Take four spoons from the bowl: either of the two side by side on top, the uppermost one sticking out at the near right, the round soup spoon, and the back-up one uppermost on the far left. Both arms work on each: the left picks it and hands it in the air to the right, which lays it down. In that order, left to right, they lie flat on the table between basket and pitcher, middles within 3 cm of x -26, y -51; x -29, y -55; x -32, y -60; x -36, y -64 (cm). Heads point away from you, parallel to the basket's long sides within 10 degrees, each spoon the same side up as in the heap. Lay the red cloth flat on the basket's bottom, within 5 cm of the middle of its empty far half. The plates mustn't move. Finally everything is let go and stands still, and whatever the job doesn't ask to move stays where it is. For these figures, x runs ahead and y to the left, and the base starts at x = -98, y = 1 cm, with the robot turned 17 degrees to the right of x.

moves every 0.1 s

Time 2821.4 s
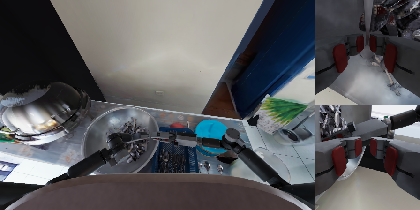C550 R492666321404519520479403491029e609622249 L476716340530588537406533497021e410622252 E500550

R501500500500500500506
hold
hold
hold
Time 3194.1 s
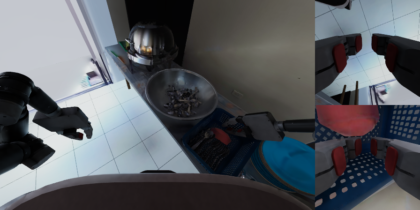C551 R617663333467584543448446566028e665558234 L396644310490599507403491479026e377588282 E500550

hold
L500500500500500500509
hold
R499499500500500500505
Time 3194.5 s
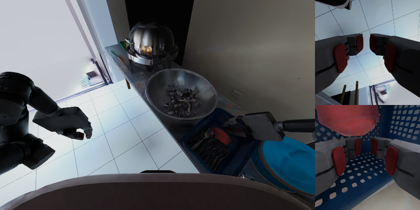C551 R617663333467584543448446566028e665558234 L396644310490599507403491479028e377588282 E500550

R499499500 L500499500500500500507
hold
hold
L500500500500500500506
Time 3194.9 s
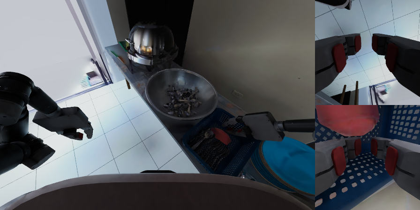C551 R617663333467584543448446567027e665558234 L396644310490599507403491479032e377588282 E500550

hold
hold
R500500499500500500505 L500499500500500500505
L500499500500500500506
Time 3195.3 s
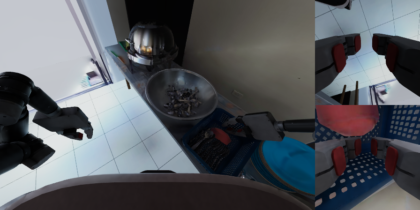C551 R617663333467584543448446566026e665558234 L396644310490599507403491479032e377588282 E500550

hold
hold
R500499500500500500505 L500500499500500500508
hold
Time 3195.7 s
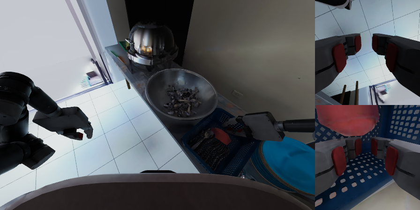C551 R617663333467584543448446566028e665558234 L396644310490599507403491479032e377588282 E500550

hold
L500500500500500500506
R501492499500500500527 L500500500500500500505
R501484497500500501523
